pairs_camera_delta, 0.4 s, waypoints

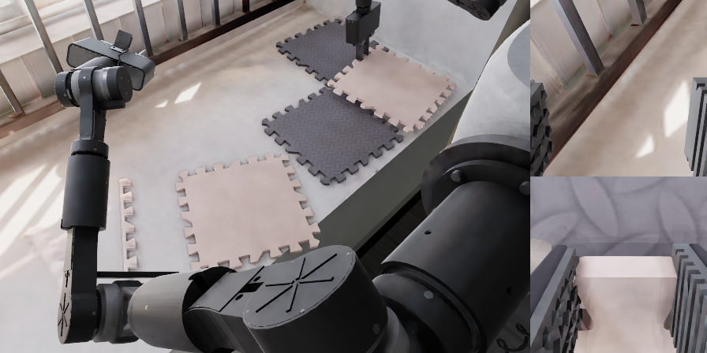R 311 -394 1343, 13 73 67, 62 -59 52, 25. L -291 -271 910, 6 -47 88, 94 33 12, 39. Camera 832, 0 -64 -77

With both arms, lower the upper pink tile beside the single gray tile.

R: position x=+41 y=-2 z=+14 rotation rx=-1.6 ry=+10.8 rz=+7.7 grip=-25 | L: position x=-1 y=-1 z=+0 rotation rx=-0.1 ry=-0.3 rz=+0.0 grip=-1
